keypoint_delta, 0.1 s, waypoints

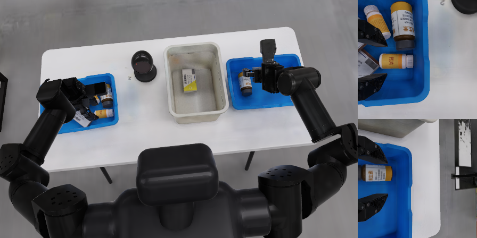R 287 1158 646, -5 82 57, 100 0 9, 61. L -374 1239 505, 17 98 4, 13 2 -99, 54. Camera 1296, -2 94 35, 100 2 0

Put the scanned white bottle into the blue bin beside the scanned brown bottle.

R500500500494501499503502500 L504527499499501495498501504
